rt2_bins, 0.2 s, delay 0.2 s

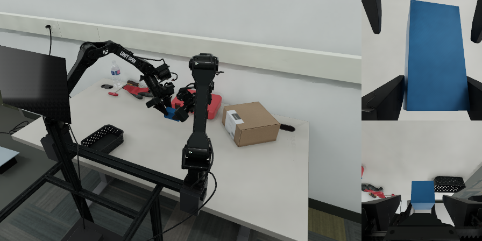R 346 -87 207, 0 72 -69, -100 1 1, 80. L 344 -32 203, -16 -62 -77, -98 1 20, 44. Camera -496 -500 844, 73 35 -59, 43 -90 0

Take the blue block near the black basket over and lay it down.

0 127 130 126 128 129 127 70 128 128 128 128 128 128 179
